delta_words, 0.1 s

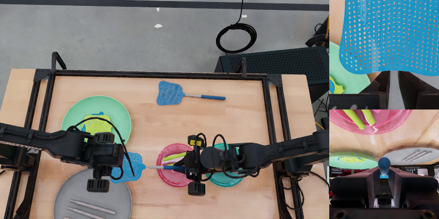R 46 903 165, -79 61 1, -3 -1 -100, 12. L -168 915 172, 25 97 -1, -4 0 -100, 9. Camera 1021, 1 93 37, 100 -1 0

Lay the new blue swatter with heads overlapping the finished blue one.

R right 2 up 3 away 9 tipleft 1 close 12 L left 13 up 2 near 7 cw 1 tipright 3 open 1
